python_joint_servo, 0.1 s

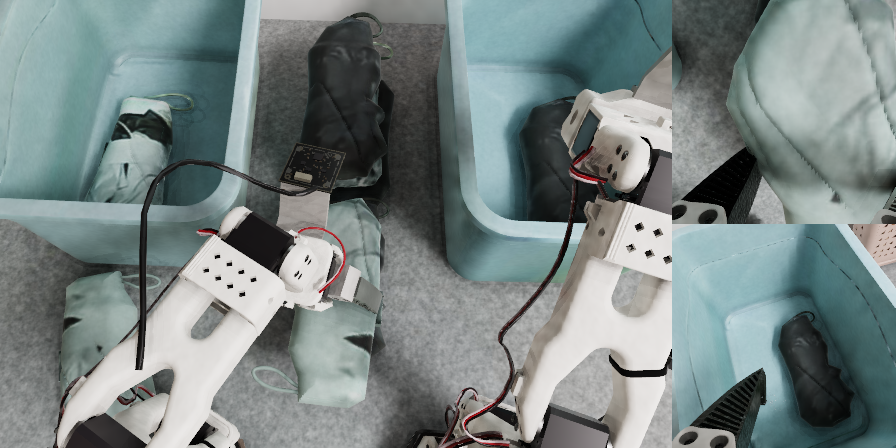R joints 16 -17 -14 74 -91, 231 -206 224, 70 -23 -67, -36 -93 -6, 84. L joints 26 -25 27 76 -70, 144 13 102, 15 -11 -98, -27 -96 6, 67. Camera 1 -2 563, 40 -1 -92, 0 -100 1
right.servo_j([0.273, -0.295, -0.244, 1.298, -1.585])
right.gripper.move(0.084)
left.servo_j([0.460, -0.432, 0.479, 1.326, -1.214])
left.gripper.move(0.067)

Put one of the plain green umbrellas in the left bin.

left.servo_j([0.468, -0.460, 0.450, 1.331, -1.205])
left.gripper.move(0.040)
